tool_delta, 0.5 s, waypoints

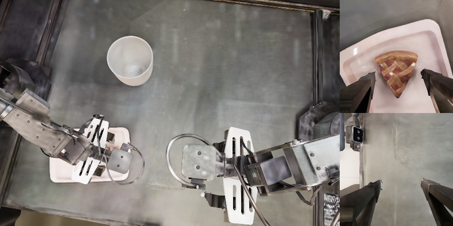R 78 496 -10, -38 92 -11, 10 16 98, 52. L -174 672 50, 18 98 -6, -28 -1 -96, 62. Camera 698, 0 97 24, 100 0 0

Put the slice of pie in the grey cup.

R500500500498500501501 L495498503501498500499
